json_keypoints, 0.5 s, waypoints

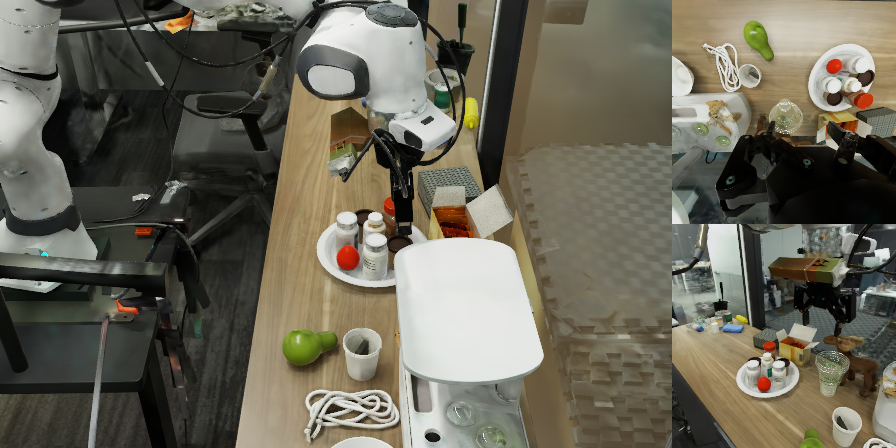R 657 -140 226, 10 1 -99, -1 100 1, 83. Camera 582 -1122 973, -3 79 -61, 100 4 0
{"arm": {"points": [644.6, -141.7, 345.0, 657.2, -191.7, 225.0, 656.4, -88.8, 226.2]}}

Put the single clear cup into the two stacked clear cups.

{"done": true}
